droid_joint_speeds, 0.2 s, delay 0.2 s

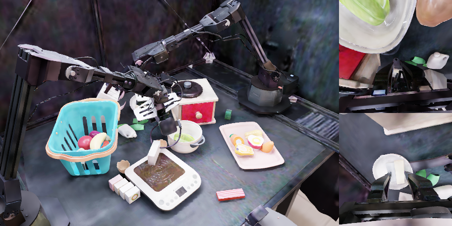R joints -27 34 -12 -12 74 -168, 258 -63 29, 13 -19 -97, -81 54 -21, 38. L joints 9 27 5 29 39 91, 146 -41 40, 36 -30 -88, 26 94 -21, 19. Camera -493 421 624, 63 -51 -58, -63 -78 0

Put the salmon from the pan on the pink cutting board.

[0.00, -0.06, -0.04, -0.01, 0.09, -0.01, 1.00, 0.01, 0.00, -0.01, -0.01, 0.00, 0.02, 0.72]
